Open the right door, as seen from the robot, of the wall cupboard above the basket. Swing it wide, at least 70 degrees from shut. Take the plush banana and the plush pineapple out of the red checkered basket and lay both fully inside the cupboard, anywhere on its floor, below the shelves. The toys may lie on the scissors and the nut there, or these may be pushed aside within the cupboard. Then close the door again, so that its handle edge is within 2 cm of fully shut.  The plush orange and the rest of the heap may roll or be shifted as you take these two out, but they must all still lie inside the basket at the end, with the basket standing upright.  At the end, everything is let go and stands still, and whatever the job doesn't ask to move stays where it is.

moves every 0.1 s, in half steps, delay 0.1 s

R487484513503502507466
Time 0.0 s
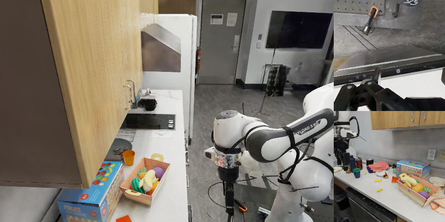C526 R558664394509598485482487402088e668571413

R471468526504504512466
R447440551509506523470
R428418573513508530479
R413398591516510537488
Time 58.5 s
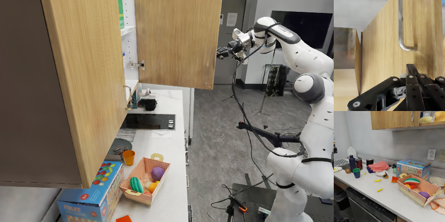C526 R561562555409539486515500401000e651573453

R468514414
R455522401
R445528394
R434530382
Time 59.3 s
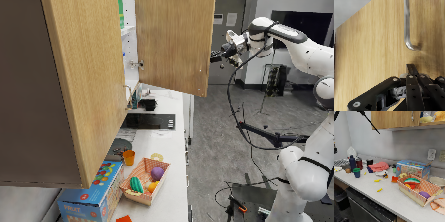C526 R543563526409540487514500401000e654567430

R415508353497488508500
R408510363498488506500
R403512371498488506500
R393510382497488505500
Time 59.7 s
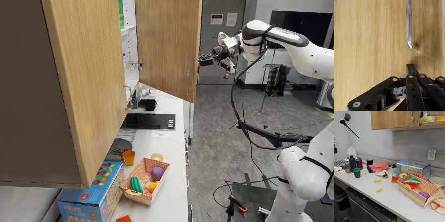C526 R529563507409538482520501402000e658567426

R383506390496488507500
R375504399496488507500
R366504409496490507500
R358504421496490507500
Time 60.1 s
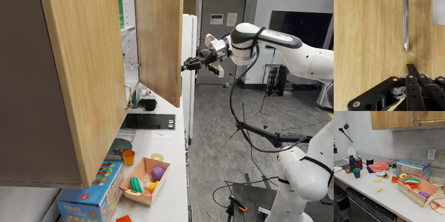C526 R511564491410537476526501403000e654566426

R353502432497490505500
R347498445498490506500
R342496456500490507500
R342494468501490506500
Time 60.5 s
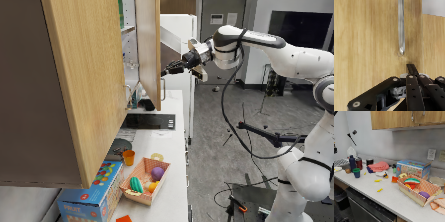C526 R491565480411536471531498405000e643564428

R344494479503488507500
R361492490504492505500
R379492495504492505500
R408492497504494505500
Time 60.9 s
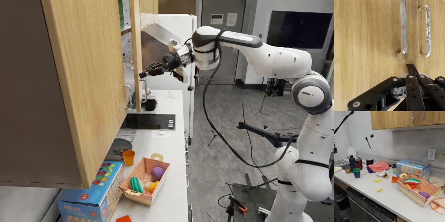C526 R470566476412534468534497406000e624564429

R432490498504494505500
R455490499504496505500
R472488498502496504500
R485488497502496504500
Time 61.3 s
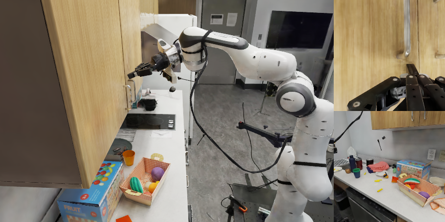C526 R460566476412535468534499406000e613565429

R492490497499494504500
R518488498499496504540
R543488500499496504540
R589484503499496504540
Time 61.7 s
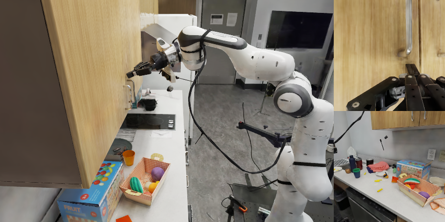C526 R459565477412535468534499406007e612566429

R628484505499496504540
R615492497499494502540
R586498485498494503540
R551508476496494502540
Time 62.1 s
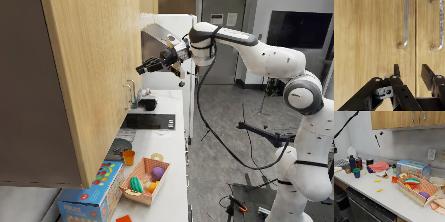C526 R471561481411534469533501406041e621564430

R525518473499494502540
R513520473500494500534
R510516478503494499525
R511508483502496501517
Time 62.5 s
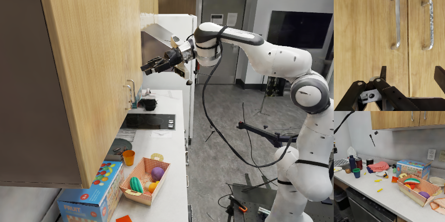C526 R474562479412534467535499406076e626564430

R512500493502498501508
R510496499
R506496502
hold
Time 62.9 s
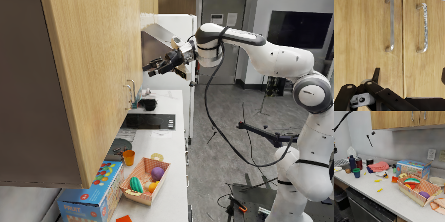C526 R476562478412534466536499407088e628563430

R496500502
R493502503
R493502503
R495500504
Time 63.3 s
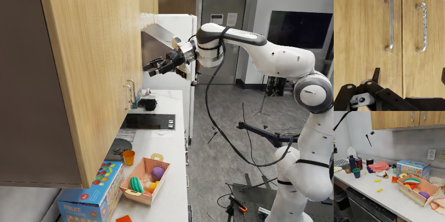C526 R476562477412533466536500407088e628563430

R495500504
R495500504
R495500504
R495500504
R496500502
R498498503
R498496503
R499496502
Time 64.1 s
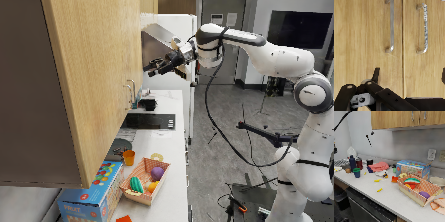C526 R476563478412534466536500407088e628563430

R499496502
hold
hold
hold
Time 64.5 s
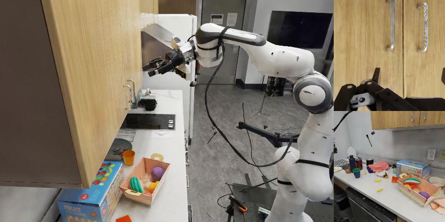C526 R476562478412534466536500407088e628563430

hold
hold
hold
hold
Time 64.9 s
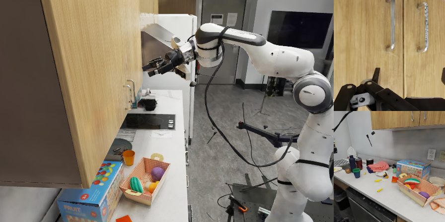C526 R476562478412534466536500407088e628563430

hold
hold
hold
hold
